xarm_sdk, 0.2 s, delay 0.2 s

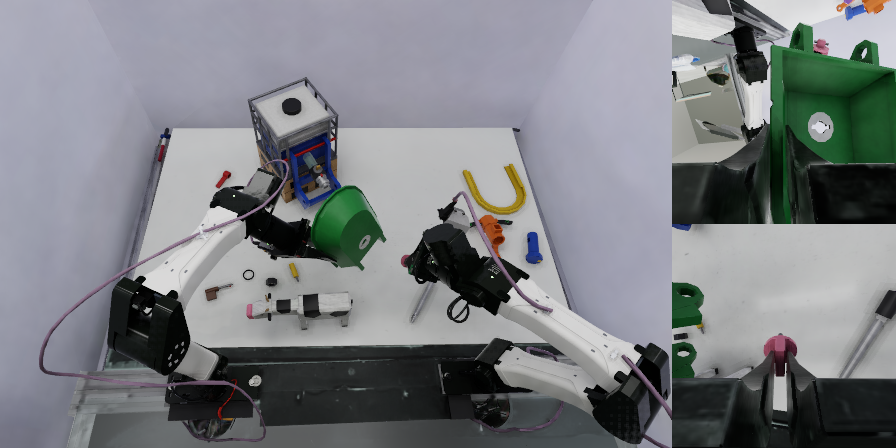R 226 -138 166, 70 21 -68, -10 -91 -40, 8. L 210 47 228, -13 -75 -65, 92 -34 20, 9. Camera -169 60 981, 52 -3 -86, -3 -100 2
right.set_servo_cartesian([226.4, -137.8, 165.9, -149.6, -38.4, -26.5])
right.set_gripper_position(70)
left.set_servo_cartesian([209.5, 46.9, 227.7, 162.6, 47.0, 56.9])
left.set_gripper_position(87)

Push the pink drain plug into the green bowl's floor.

right.set_servo_cartesian([209.0, -112.2, 214.6, -122.8, -40.4, -45.0])
right.set_gripper_position(0)
left.set_gripper_position(0)
